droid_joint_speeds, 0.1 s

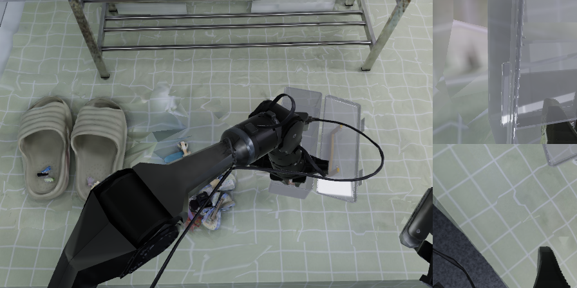R joints -3 41 -35 11 66 -61, 153 -272 161, 39 12 -91, 78 -57 26, 31. L joints -48 127 -104 -12 57 -34, 293 -105 43, -2 -28 -96, -21 -94 28, 17. Camera 9 49 761, 45 0 -89, -1 -100 0

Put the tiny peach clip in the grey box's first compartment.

[0.00, 0.00, 0.00, 0.00, 0.00, 0.00, 0.70, 0.00, 0.00, 0.00, 0.00, 0.00, 0.00, 0.88]
